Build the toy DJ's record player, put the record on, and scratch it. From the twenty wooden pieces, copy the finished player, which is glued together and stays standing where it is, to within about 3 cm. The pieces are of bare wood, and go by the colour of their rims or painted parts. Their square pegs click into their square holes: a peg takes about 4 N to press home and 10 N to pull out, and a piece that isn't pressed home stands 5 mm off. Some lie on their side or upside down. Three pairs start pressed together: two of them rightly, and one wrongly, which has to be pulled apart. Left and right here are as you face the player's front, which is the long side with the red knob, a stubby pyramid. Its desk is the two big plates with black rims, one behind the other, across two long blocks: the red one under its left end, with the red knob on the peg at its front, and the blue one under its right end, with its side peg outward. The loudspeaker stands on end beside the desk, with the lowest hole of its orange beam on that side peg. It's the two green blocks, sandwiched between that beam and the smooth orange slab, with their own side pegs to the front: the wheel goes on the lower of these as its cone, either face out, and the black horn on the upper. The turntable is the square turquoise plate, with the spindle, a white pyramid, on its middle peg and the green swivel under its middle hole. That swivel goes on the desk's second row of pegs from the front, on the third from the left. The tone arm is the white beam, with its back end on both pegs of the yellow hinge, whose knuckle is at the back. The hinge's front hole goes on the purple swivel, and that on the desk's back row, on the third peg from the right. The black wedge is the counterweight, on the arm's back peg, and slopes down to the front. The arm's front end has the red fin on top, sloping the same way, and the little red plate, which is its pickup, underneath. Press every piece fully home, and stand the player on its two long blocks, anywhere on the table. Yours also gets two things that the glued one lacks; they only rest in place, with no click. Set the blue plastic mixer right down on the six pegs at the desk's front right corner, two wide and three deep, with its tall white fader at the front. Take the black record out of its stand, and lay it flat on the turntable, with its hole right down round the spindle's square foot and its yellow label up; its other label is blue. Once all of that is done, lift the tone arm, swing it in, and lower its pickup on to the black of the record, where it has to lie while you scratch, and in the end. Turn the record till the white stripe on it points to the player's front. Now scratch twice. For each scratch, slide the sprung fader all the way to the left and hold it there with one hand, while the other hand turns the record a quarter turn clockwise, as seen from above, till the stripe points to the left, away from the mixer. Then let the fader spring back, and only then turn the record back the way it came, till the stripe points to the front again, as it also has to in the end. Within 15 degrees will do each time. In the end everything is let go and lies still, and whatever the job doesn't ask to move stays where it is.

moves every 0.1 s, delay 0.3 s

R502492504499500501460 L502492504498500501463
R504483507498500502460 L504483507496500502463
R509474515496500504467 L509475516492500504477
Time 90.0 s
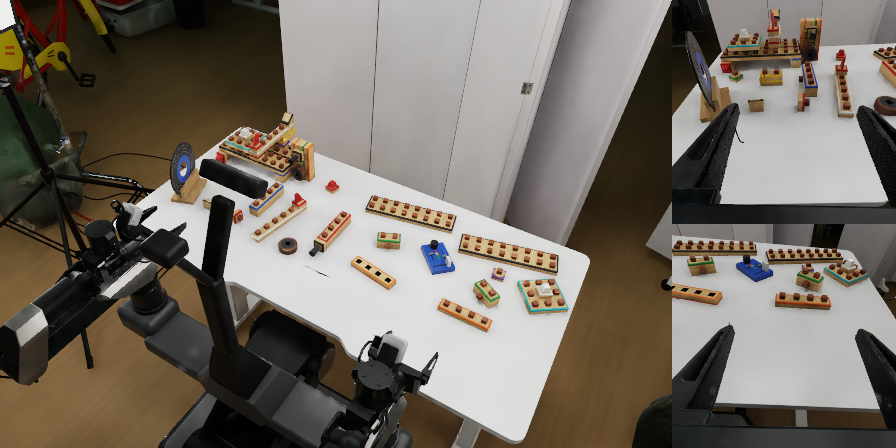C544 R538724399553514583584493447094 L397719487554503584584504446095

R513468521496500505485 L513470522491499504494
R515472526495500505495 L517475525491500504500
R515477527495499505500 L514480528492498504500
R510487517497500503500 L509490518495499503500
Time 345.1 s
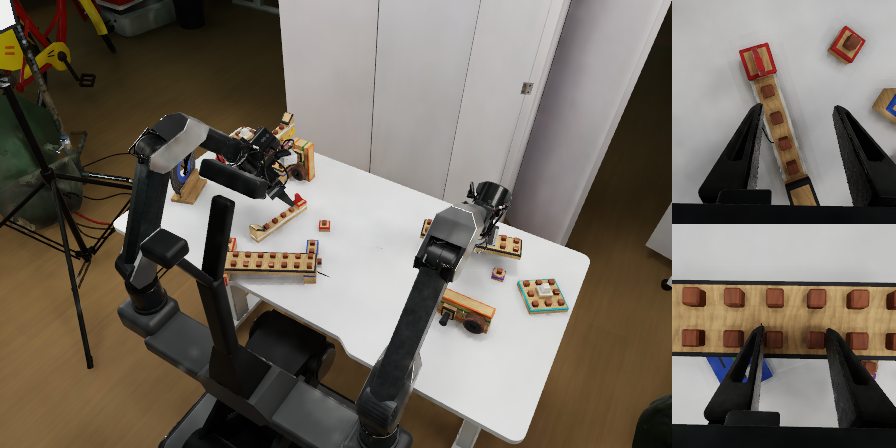C544 R583738489516580558596502471045 L465737526548585519554488416057

R462486499501497499490 L495497513498491508500
R462487499501497500490 L497499513499493507500
R462487499 L497500512500494506500
R462488500501498499490 L498502510499495505500
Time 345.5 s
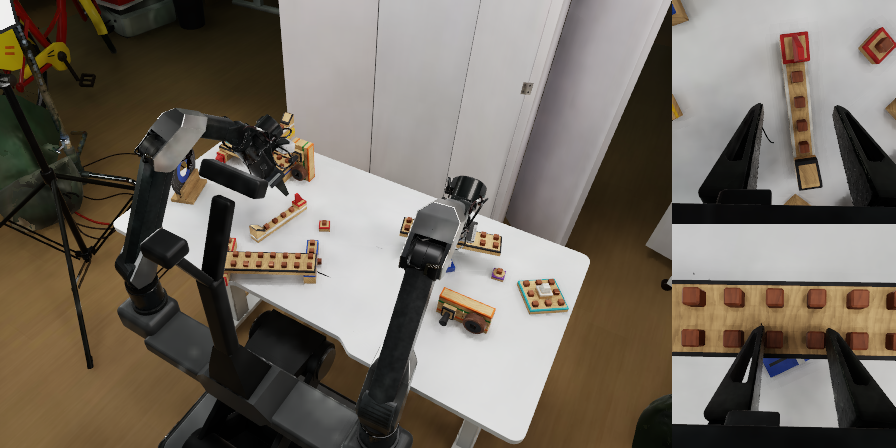C544 R569735488514581557596502473045 L461734531534591523567494426057

R461489500501497499490 L498504508499495504500
R461489501501496499490 L498506507500496504500
R462490500501497499490 L498507504500497503500
R461490500501497500490 L499508502
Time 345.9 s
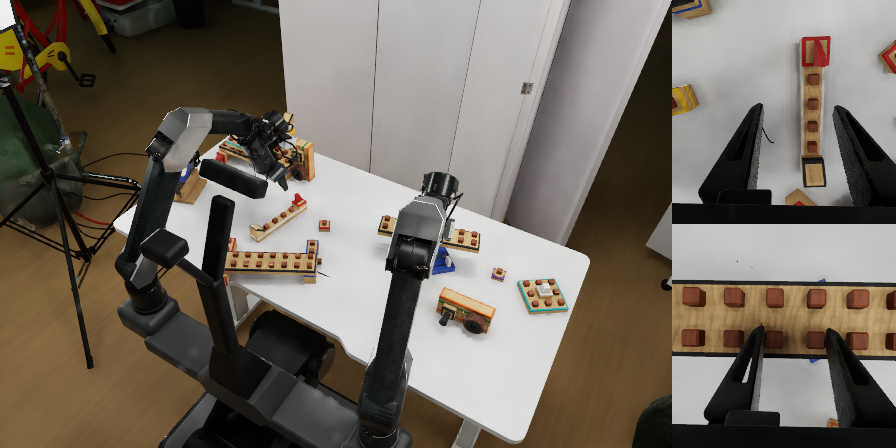C544 R555733487512582556597502476045 L460733535526593525572498431057

R461491501500497500490 L499509501
R461491500501497499490 L499509501
R461490501502497499490 L499510500
R461489501502496500490 L499507500
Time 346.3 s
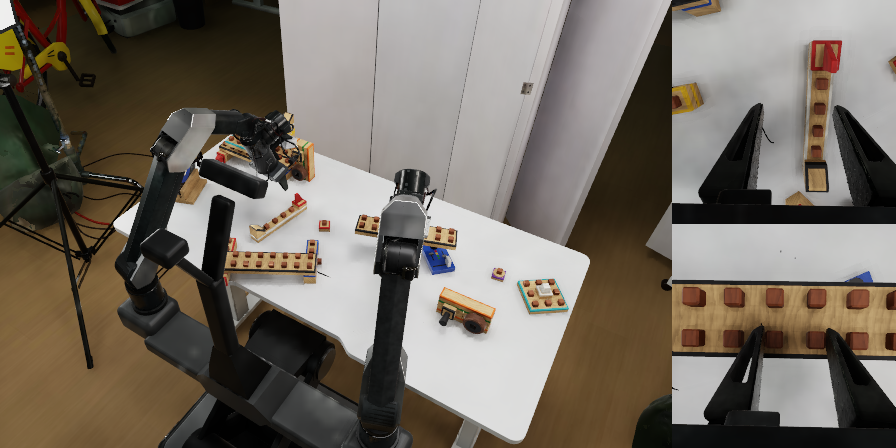C544 R540732487511582556598501479045 L459735536524594526574499432057

R461491500501496500490 L499505500
R462491500502497499490 L500503501
R461490501503497499490 L500503501
R461490501502497500490 L500503501
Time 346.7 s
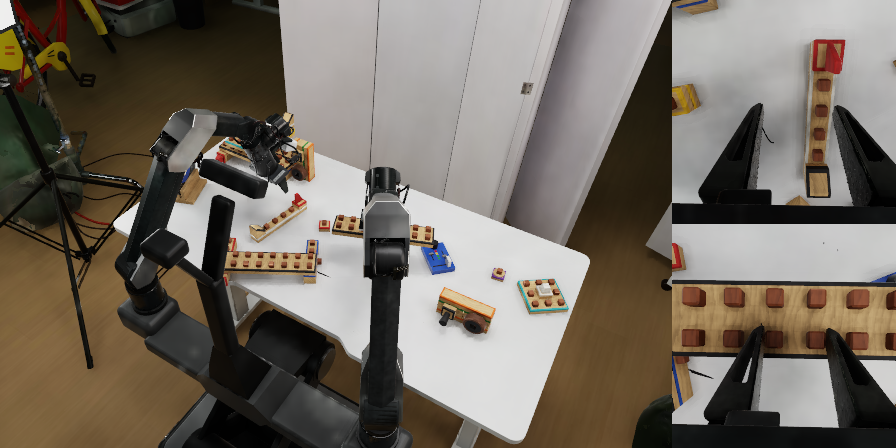C544 R526731487509583555598501482045 L459737536524594525574499432057

R461491502502497500490 L500502500
R461493503503497499490
R461495502502496499490
R461496502502496500490
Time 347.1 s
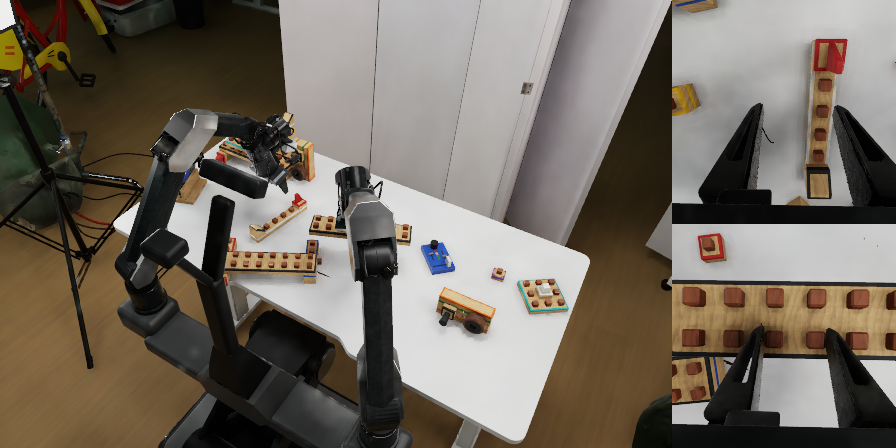C544 R511728487509582557599500485045 L459738536523594525574500433057

R461497504502497500490
R461499505502497500490
R461499505502497500490
R462501506502498500490
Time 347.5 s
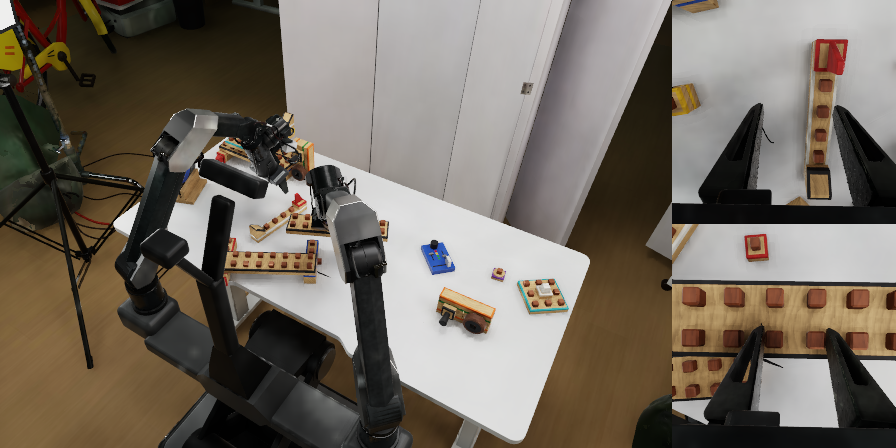C544 R497728488507581559599500488045 L459737537523594525574500433057

R462502506502497500490
R461503507503497500490
R462503507503498501490
R464505505502498501490
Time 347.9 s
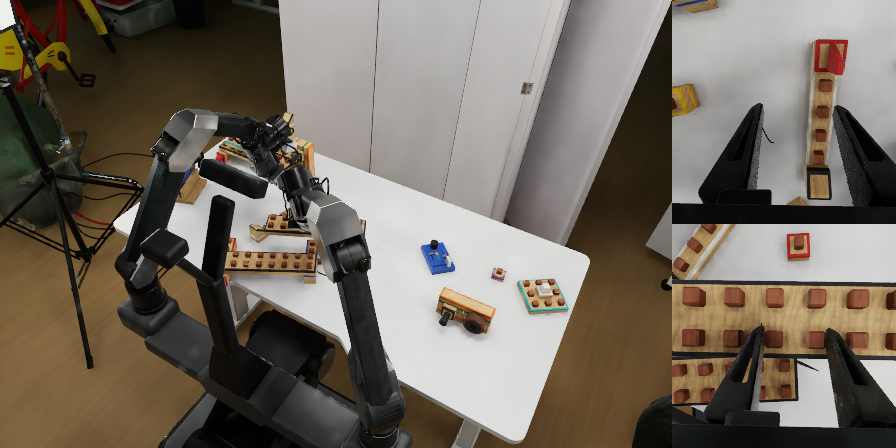C544 R483730490506580560600499491045 L459738537523594525574500433057

R466505504502498500490
R470505503502498500490
R473504502502498501490
R479503501
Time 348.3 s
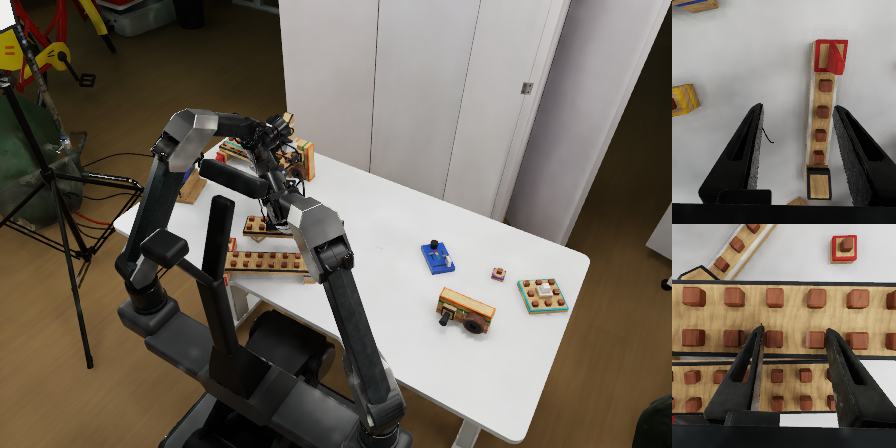C544 R469734492505579561600500493045 L459738537523594525574500433057

R482502500
R485501499502499500490
R487501499
R490501500
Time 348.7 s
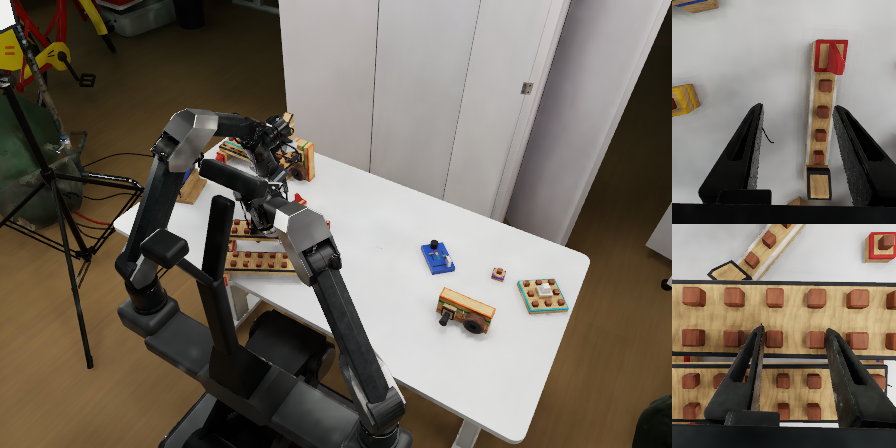C544 R461737492503578562600500495045 L459738537523594525574500433057

R492501500
R493501500
R493500499
R496501498
